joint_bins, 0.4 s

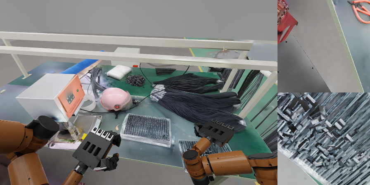R joints 121 -89 12 57 -25 -130 -66, 520 -471 64, 1 -14 -99, -2 99 -14, 22, tips -95 -80 143, -91 -106 141, -61 -115 141, -37 -90 42, -19 -109 35. L joints -123 -91 20 99 73 -111 85, 397 115 159, 17 -37 -92, 98 17 11, 41, tips -94 77 146, -98 118 149, -73 135 148, -37 90 43, -18 109 35. Torso joints 583. Base. Head 0 39. Camera 95 -1 787, 78 0 -63, 0 -100 0

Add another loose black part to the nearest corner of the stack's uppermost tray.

120 125 141 126 103 136 117 35 128 128 128 128 128 128 128 128 128 128 128 128 128 128 128 128 128 128 128 128 128 128 67 128 128 128 128 128 128 128 128 128 128 128 128 128 128 128 128 128 128 128 128 128
